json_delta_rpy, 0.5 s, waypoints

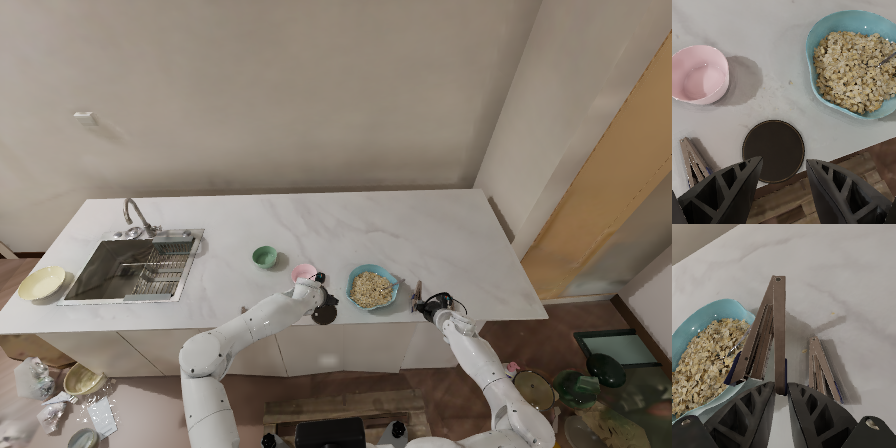R 572 -378 112, 77 19 -61, -11 -90 -43, 7. L 577 5 191, 48 -20 -85, -39 -92 0, 30. Camera -65 -10 1250, 69 -4 -72, -8 -100 -2

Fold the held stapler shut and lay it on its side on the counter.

{"right": {"position": {"x": -4.2, "y": -71.0, "z": -33.7}, "rotation": {"roll": -11.5, "pitch": 8.9, "yaw": -2.8}, "grip": 0.00}, "left": {"position": {"x": -0.1, "y": -0.6, "z": 0.2}}}
